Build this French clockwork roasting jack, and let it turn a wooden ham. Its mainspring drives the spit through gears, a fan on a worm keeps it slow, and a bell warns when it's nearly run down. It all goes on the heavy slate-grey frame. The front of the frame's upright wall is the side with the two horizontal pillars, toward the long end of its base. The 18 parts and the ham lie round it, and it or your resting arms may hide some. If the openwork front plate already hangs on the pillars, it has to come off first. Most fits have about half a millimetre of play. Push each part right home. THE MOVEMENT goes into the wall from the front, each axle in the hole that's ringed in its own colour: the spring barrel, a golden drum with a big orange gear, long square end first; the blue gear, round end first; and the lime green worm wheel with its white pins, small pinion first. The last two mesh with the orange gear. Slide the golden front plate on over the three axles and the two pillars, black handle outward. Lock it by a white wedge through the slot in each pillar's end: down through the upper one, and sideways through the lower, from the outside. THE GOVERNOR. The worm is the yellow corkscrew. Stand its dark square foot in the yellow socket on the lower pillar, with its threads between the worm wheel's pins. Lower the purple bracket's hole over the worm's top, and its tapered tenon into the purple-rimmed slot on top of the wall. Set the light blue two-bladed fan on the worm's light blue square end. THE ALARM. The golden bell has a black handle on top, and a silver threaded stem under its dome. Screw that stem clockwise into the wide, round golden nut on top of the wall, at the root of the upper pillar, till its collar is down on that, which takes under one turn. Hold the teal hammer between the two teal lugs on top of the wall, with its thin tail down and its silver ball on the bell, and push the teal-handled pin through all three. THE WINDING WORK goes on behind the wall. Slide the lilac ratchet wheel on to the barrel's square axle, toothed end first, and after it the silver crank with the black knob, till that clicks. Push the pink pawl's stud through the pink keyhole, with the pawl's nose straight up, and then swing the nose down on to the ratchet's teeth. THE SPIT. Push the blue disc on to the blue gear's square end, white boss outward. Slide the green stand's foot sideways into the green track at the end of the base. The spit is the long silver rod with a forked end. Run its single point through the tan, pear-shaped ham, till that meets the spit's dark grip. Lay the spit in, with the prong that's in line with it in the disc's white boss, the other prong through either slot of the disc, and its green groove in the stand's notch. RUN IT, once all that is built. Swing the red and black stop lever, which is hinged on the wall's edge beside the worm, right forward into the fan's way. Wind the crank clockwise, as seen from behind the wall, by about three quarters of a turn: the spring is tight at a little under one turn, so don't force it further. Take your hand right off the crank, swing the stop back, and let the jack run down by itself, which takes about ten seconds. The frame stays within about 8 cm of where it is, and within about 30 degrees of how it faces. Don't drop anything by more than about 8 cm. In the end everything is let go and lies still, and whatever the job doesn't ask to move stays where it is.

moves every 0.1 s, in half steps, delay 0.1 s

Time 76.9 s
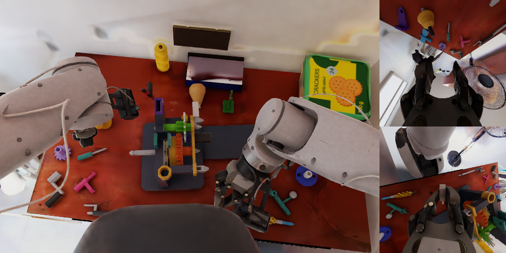C568 R518669273453574452412466534014e597589253 L438661310464593507533519407042e419568247

R496476517482522504490 L445538494492522503500
R498480516484518502490 L449538493492518501500
R498482514484518502490e484484500 L455544495490516499500
R494480515482522504490e478480498 L456550499490518499500
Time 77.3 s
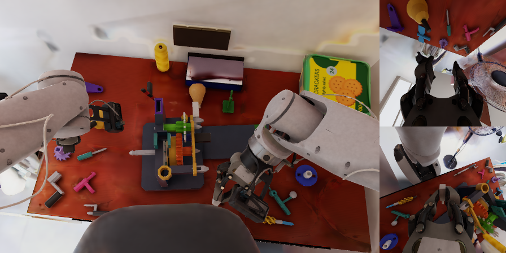C568 R517665275444567451419469550014e595587252 L427667309464593508518515403042e411570247

R498482516484520502490 L456554499490518499500
R498480516484518504490 L460558500490516497500
R496480517485520506490 L460562504489516495500
R494480517485520506490e481484496 L458566505489516493500
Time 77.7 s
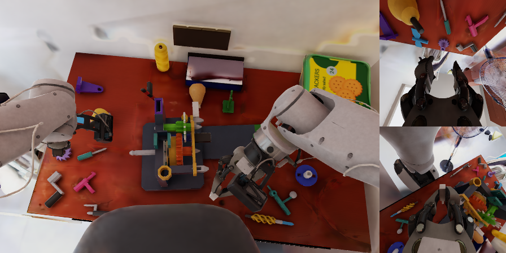C568 R516660278435559452428474564014e593585252 L419677309466594506505508400042e403576249

R499490510490512503490e472478497 L474540503494508497500e463536512
R499490512490512503490 L474540503494508497500e465538512
R496482515487518507490 L471550509491516495500
R496482515487520507490 L464558506489514495500
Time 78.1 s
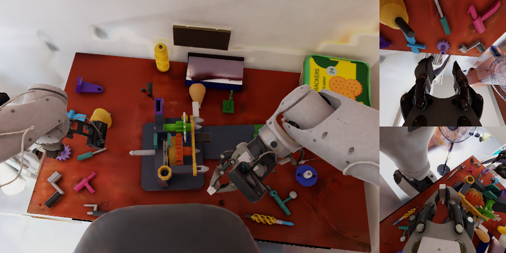C568 R514656281426550455438478576014e591583251 L411688310469595503494501400042e395585252

R494480517483522510490e493492495 L474546505493510495500
R490476519481526514490e491490495 L480534504496508496500
R490478521482528516490 L488518501
R490478519482528518490 L496506502
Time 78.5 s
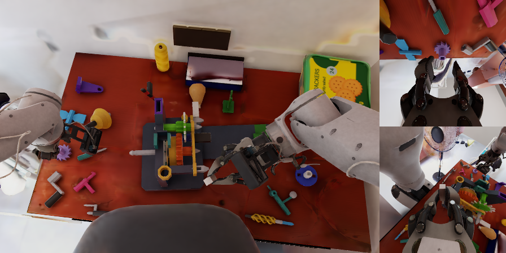C568 R512652284416539462453483586014e591583250 L407695310471596501488498401042e391590254

R490478519484528520490 Le512490503
R490478519484528522490 Le517486504
R490478519484528524490 L494498503
R490480517486526522490 L494498503
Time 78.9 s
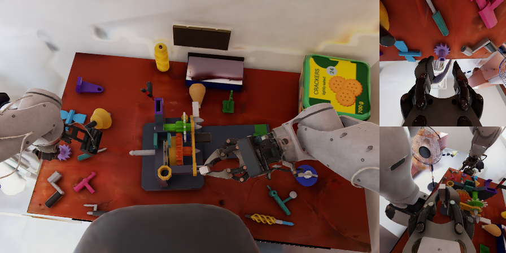C568 R510647288405521476474488596014e594583249 L407695310472596501487497401042e392590254

R495490509491516513490
R495490509493514511490
R493488513491516513490 Le521484504
R495490511491514511490 Le523482506
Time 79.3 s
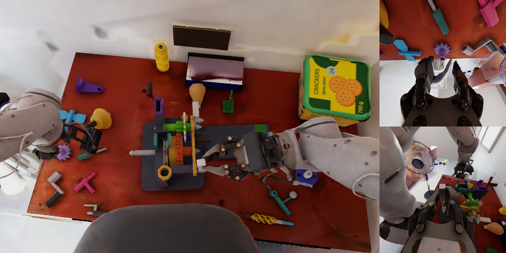C568 R508644290401509488487493599014e596585248 L407695311472596501488497401042e393589254

R497494508493512509490
R498502504497508506490
R500510502498504504490
R500514504496504502490
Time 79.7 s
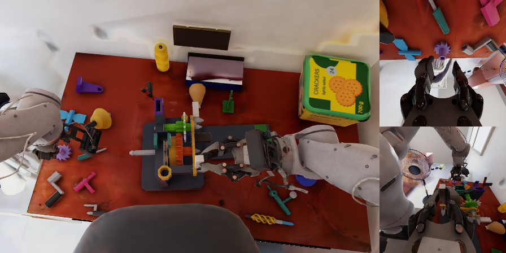C568 R507643292400502495495496600014e597585249 L407695311472596501488497401042e395587255

R498514504496504502490 Le523484506
R498510502 Le521486504
R500504502
hold
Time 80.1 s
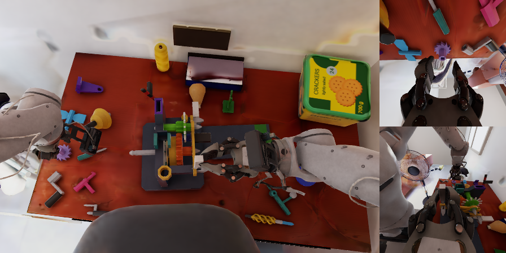C568 R507645292400501496496498600014e597587250 L406695311471596501488498401042e397586255

hold
hold
hold
hold
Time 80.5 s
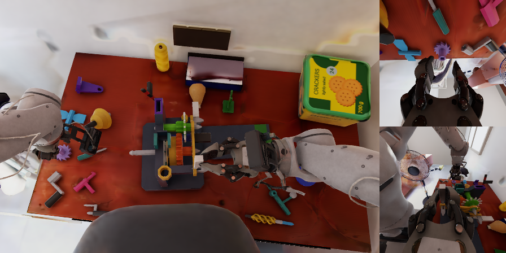C568 R507645292400501496496498600014e597587250 L407695311472596501488497401042e397586255

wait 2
R504502500
R506504499
R508506501500502498490
R508506501
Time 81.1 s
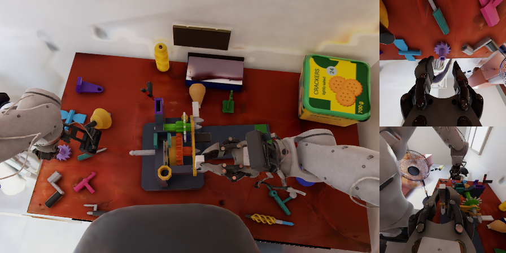C568 R507646292400501497497498600014e597587250 L407695311472596501488497401042e397586255

R504506500
R502506500
R500514500
R500520500
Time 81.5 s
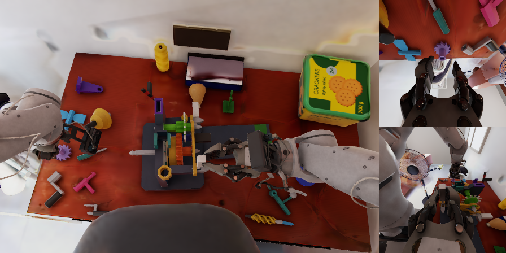C568 R508647292400502497497498600014e597587250 L407695311472596501488498401042e397586255

R500520498
R500510498
R500510500
R500516500
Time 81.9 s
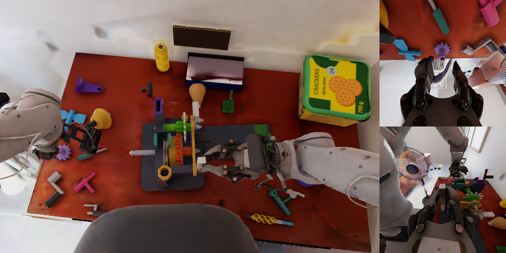C568 R508650292400502498498498600014e598589252 L407695311472596501488498401042e397586255

R498520500
R498520498
R498520498
R498518498
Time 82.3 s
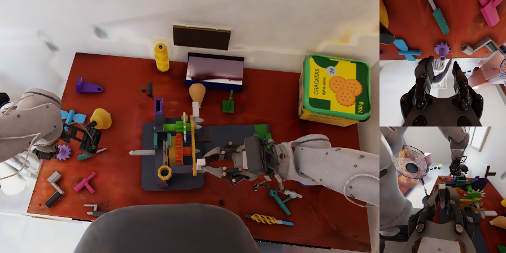C568 R508654292400502498498498600014e598591254 L407695311472596501488498401042e397586255

R498516500
R500514500
R500514498
R498514498
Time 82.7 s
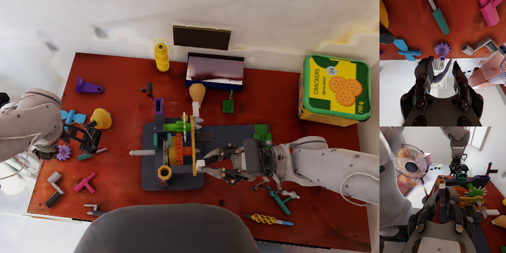C568 R508656292400501498498498600014e598593256 L407695311472596501488498401042e397586255

R498514498
R500512498
R500500500500500500490
hold
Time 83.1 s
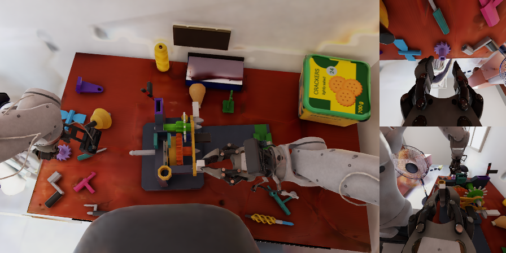C568 R508657293400500498498498600014e598594257 L407695311472596501488498401042e397586255

hold
hold
L500502502
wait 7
L496516504
L493530507
R500502500500500500514 L488542503
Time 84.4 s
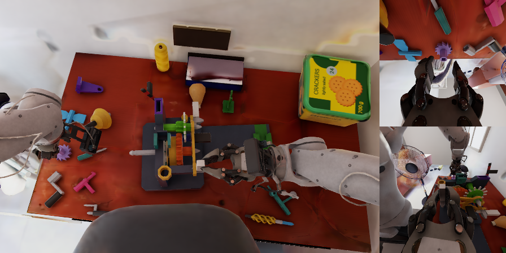C568 R508657293400500498498498600014e598594256 L406697312471596502487498401042e397587256

R500502500500500500513 L488544503
R502502500500500500511 L492536499500500500496
R506498499 L494526499e509506513
R520498502 L498514498500500500460e515496508
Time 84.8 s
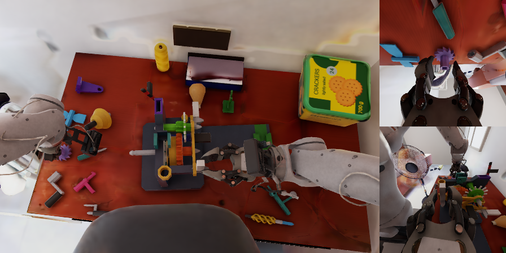C568 R508657292400500498498498600025e598594256 L404705313472596502487498401040e397591259

R530498503e526510481 L494506499498500502461
R531498505e528512481 L496502498500500500475
R525496503 L498502498500500500480
R518498502 L500502498500500500480e512492503
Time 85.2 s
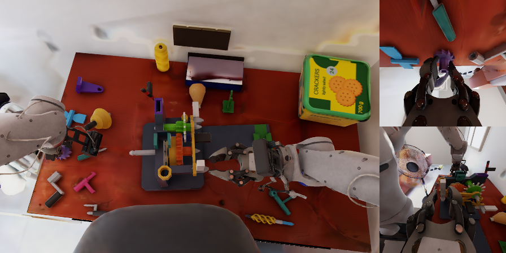C568 R513657292400501497497498600025e602596254 L404706313471596502487498401021e398590260

R514498502 L500500498498498500480e517490504
R514498502
R514498500
R514498500e519510486
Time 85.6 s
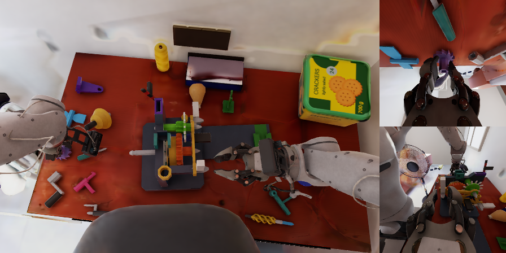C568 R516657293400500497497498600025e604596253 L404706313471596502488498401021e400589261

R514498502e521512486
R510496503 Le517490504
R504496502 Le517490504
hold
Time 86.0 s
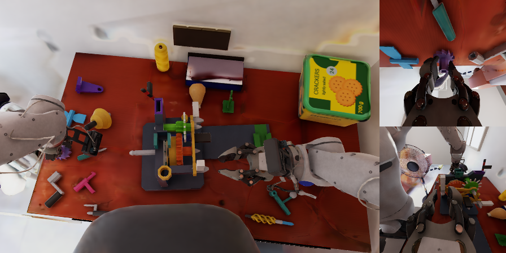C568 R518657293400500498498498600025e606598251 L404706313471596501488498401021e401589261

hold
hold
hold
hold
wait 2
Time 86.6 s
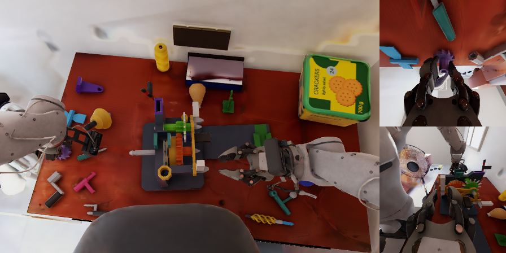C568 R518657293400500498498498600025e606598251 L404706313471596501488498401021e402588261

hold
R499508510496504496500 L500482500
R496516523493508495500 L500464500
R494530541487514491500 L506454501503502494490
R492542555483518488500 L512458499503500488490
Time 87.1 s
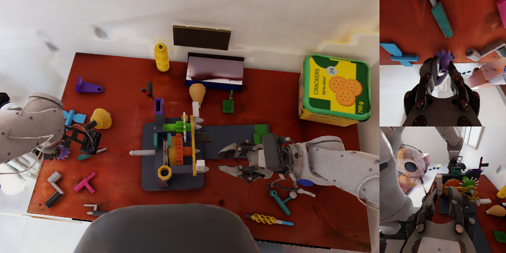C568 R518659297400502503503502600025e605597252 L404702312472596501488497401021e402586259

R493538543485512488500 L508468499503500490490
R500538538483516490500 L520480498502498480490e483490476
R505542544479526488500 L533488490501498468490e468498469
R518542532475530489500 L533488488502498464490
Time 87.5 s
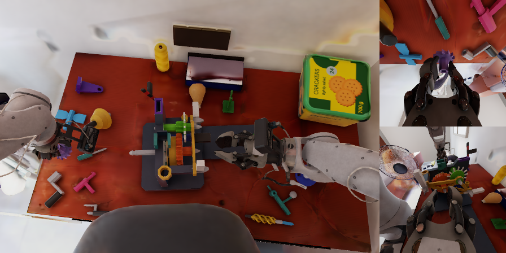C568 R517665307402510516517513598025e600596256 L409697310486599501488499401021e397584253

R526536517475528493500 L535488488502498462490
R534530514475530495500 L537488490502498462490
R536528512475532495500 L537488492502498462490e462518468
R535526508477532494500 L537488490502498462490e467516471
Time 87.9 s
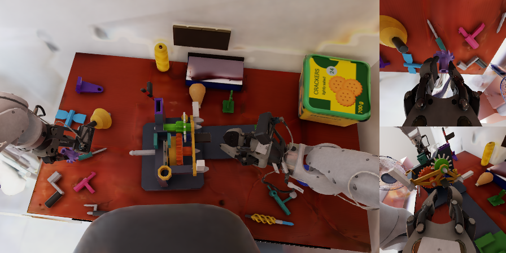C568 R523672312408519534539529587025e598593255 L417695307514599501490502401021e387588246

R535526508477530492500 L533488488502498464490
R535528508475530493505 L535490488502496462490
R535526510475532495505 L537490488502496462490
R535528506475532495505 L537490488502498462490e478524482
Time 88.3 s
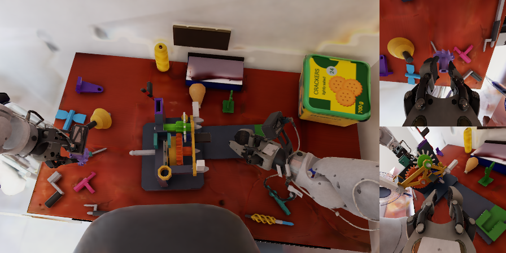C568 R530677315419530551559542570028e595588253 L425693305541591502493505400021e380594241

R535528504475530495500 L537490486502498460490e485518488
R534526500475528493500 L531492485500498464490
R534524498475530493500 L531492487500498464490
R532522495473530493500 L535492490498496464490
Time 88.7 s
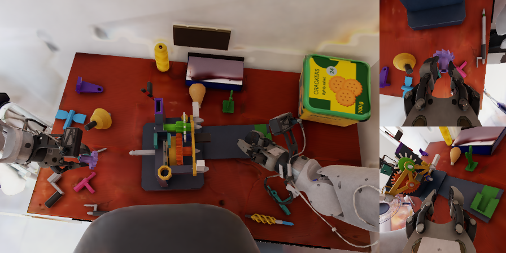C568 R538682316433542561574550546031e591583251 L433690301565576503496507400021e375599238

R531524489473528495500 L535488492496496464490
R531522487473526495500e484476482 L536484496492496465490e504512522
R533522484473526495500 L534482500490496467490e514504533
R530518483473528495500 L535480504485498469490
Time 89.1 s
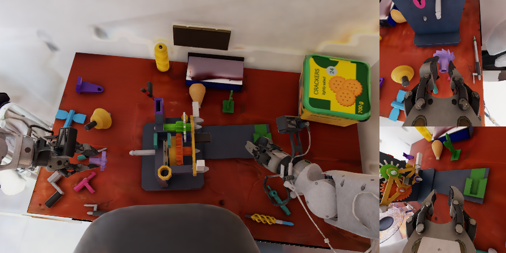C568 R544687315448557564582554518031e587578248 L441686300584555502501503400021e373605239

R530518477471528493500 L535478506479498470490
R528518477471526495500 L538474512477496470490
R526516479473526495500 L538472512477496472490
R528518477473526495500 L539482508484498482490e531494543
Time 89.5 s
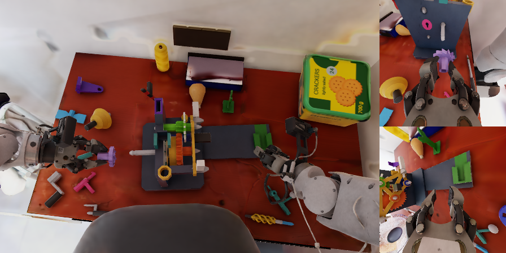C568 R551691311464571560585552489031e583574244 L449679301594534498502487401021e377607247

R526516477471526495500 L539490506493500489490e533486541
R526516477471526495500 L522500500
R524514479474526497500 L506504499
R526514477474528497500e501496490
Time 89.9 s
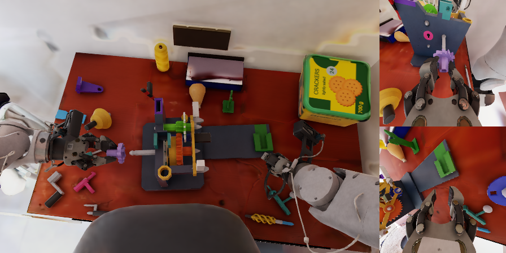C568 R557694306477584550581545462031e581572241 L455677302596527497502481402021e381605253

R523512473476528499500 Le520482514
R517508470476528501500 Le524478517
R519510468476530501500
R516508466478530502500
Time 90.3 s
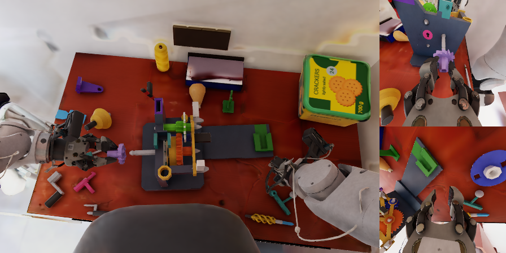C568 R562697300487592537570534438031e581571240 L455677302596527496502481402021e384604255

R514506462478530502500
R511504457478532502500 Le524480517
R511504455480532504500 Le528478519
R509504453480532504500
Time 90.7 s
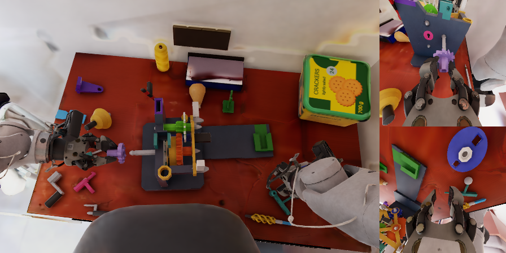C568 R565698292492597524552525419031e580570238 L455677302596527496502482402021e385603256

R513504450480532504500
R513502450480532504500e507498487
R513504450478534504500 Le519486512
R509504453478534504500 Le522486514
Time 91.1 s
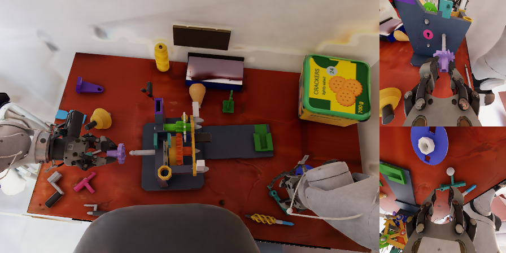C568 R567699283493599512531513406031e580569236 L455677302596527497502481402021e387602257

R511504453480532504500
R513502452482532502500
R511502457482528502500
R509502469486520502500e506502497
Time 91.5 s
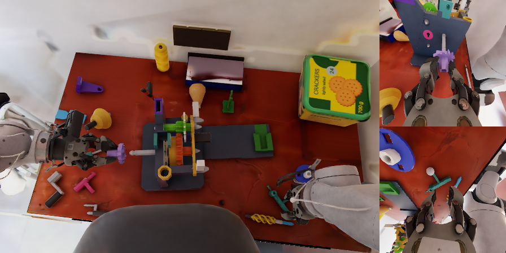C568 R569700274492600500507501400031e580569235 L455677302596527496502481402021e389600258

R507502475490516501500e508502497
R506502477490516503500
R506502477490514503500
R504502481492510503500
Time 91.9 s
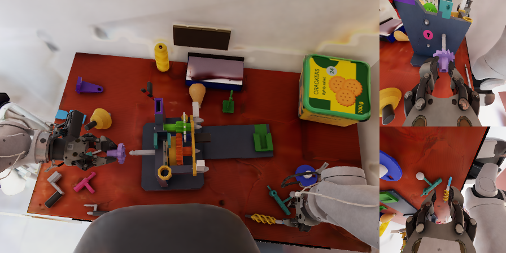C568 R570700269490599494495493400031e581569234 L455677302596527496502481402021e389600259

R502502484494510501500
R501502490496508500500 Le509494505
R503502488494506501500 Le509494505
R504502483494508501500
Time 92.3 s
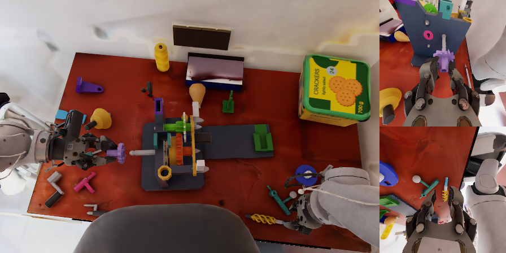C568 R571700267488599491490490401031e581569234 L455677303596527497502482402021e390600259

R504502485494508501500
R503500490
R502500496
hold
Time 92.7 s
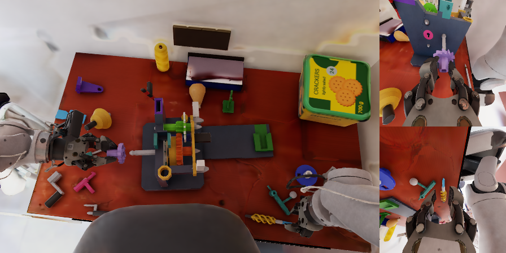C568 R571700265487599489486488402031e581569235 L455677302596527497502482402021e390600259

hold
R500502496
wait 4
L508498499500498502490
L514498498502498504490
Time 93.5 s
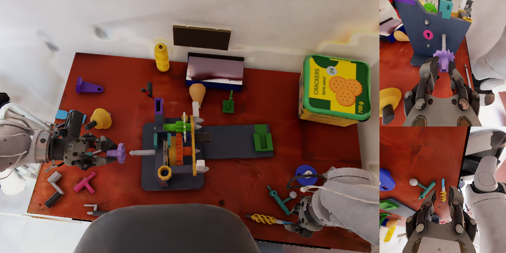C568 R571700265488599489486487402031e581569235 L455677303596527498503482402021e391599259

L520498496
L520500498
L520500498
L522500500
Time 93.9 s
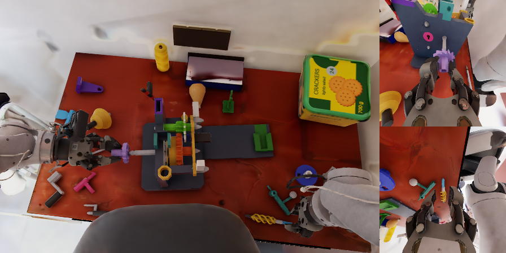C568 R571700265488599489486487402031e581569235 L458677303596529498503483402021e392597260

L522500498
L522502498
L522502498
L522500500
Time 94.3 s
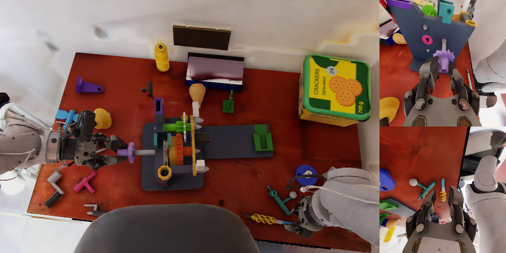C568 R571700265488599489486487402031e581569235 L462677303596529498503483402021e394597261

L522500500e519494512
L522500500e519494512
L522500498
L520502500
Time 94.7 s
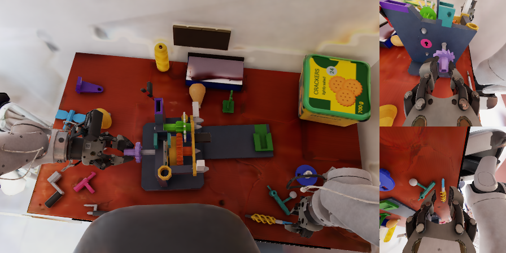C568 R571700265488599489486487402031e581569235 L466677303596529498503483402021e397596263

L522500500
L522500500
L522500500
L522500500
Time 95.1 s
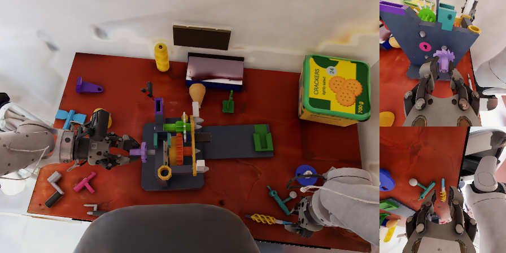C568 R571700265488599489486487402031e581569235 L470677303596529498503483402021e399595264

L520500500
L518500498
L516500498
L514500498
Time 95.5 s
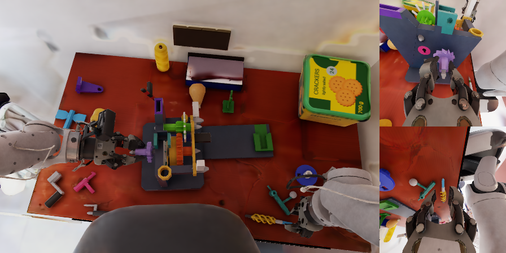C568 R571700265488599489486487402031e581569235 L473677303596529498503483402021e400595265

L514500498
L516500500
L510500499
L504500500
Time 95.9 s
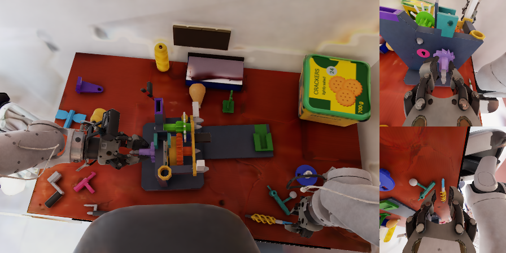C568 R571700265488599489486487402031e581569235 L476677303596529498503483402021e402595265

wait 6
R498520496
R493542493 L500500500
R491546489498500502494 L500500500500500500516
R491540491498498502494 L500500500500500500516
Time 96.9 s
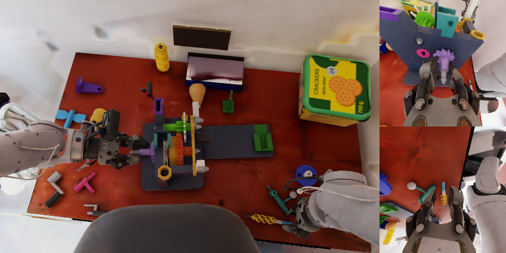C568 R571705265488599489485488402030e582571239 L476677303596529498503483402021e402595265

R495524494498498502471 L496498500500500500514
R498512498498500500474 L490498499
R498504502500500500486e518506496 L476494499
R498500502502500500495e521506492 L466492500
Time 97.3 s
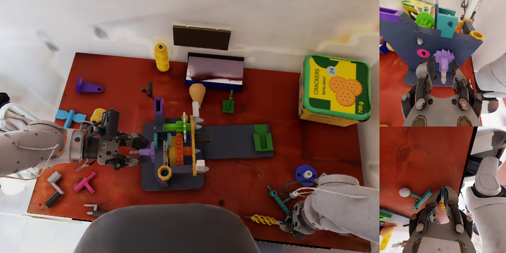C568 R570710263488599488486486402006e584574243 L474676303596529497503482402036e401595265

R498500504502500502495 L466492502
R498500504502500502495 L474494501
L478496500
L486498502
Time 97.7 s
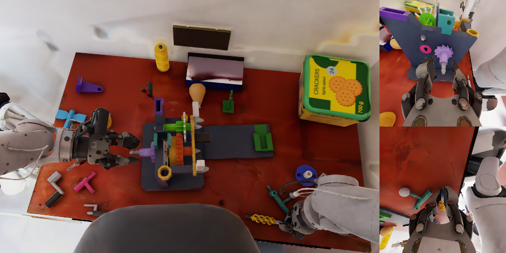C568 R570710263487599489486487402006e586574243 L469675303596529498503483402036e398594263

L488498501
L488498499
Re517506492 L486498500
Re519506492 L484498500
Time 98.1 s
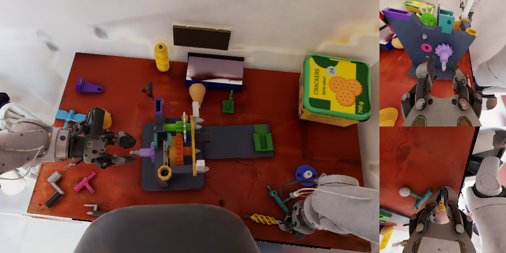C568 R570710264487599489486487402006e586575242 L467674303596529498503483402036e397594262

L484496500
L490498499e506494501
L496500498e510494503
L498502498
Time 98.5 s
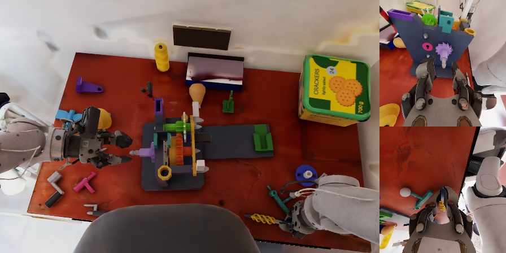C568 R570710264487599489486487402006e588575242 L465674303596528498503483402036e397594261

hold
hold
hold
hold
